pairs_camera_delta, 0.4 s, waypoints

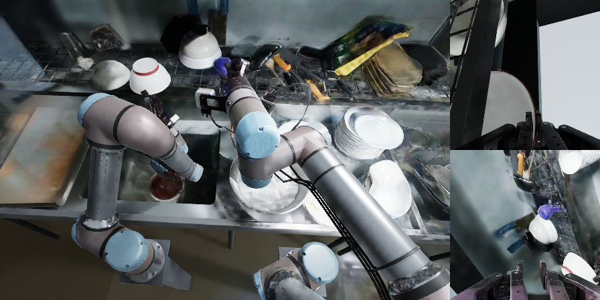R 3 -217 660, -20 -65 74, -45 73 51, 27. L -318 -229 951, -35 -76 -55, -7 60 -79, 8. Camera 1002, -1 -55 -83

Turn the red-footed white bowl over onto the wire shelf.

R: position x=+0 y=+0 z=+0 rotation rx=+0.0 ry=+0.0 rz=-0.1 grip=-1 | L: position x=+1 y=+0 z=+28 rotation rx=+0.1 ry=+0.0 rz=+0.0 grip=-8
